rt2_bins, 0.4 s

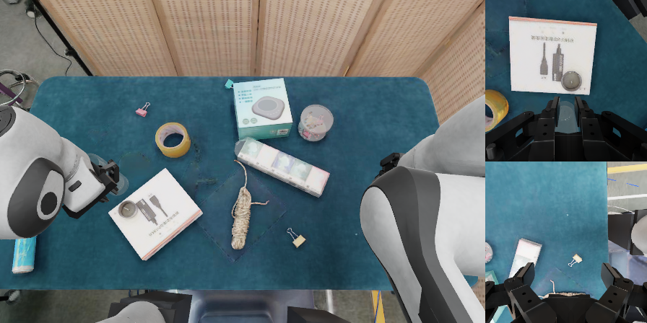R 321 -250 302, -3 -2 -100, -100 1 3, 85. L 310 339 194, -1 -3 -100, -78 62 -1, 20. Camera 173 1 840, 36 4 -93, 11 -99 0

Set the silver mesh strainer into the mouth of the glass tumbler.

0 128 128 128 128 128 128 0 128 128 96 128 128 129 169
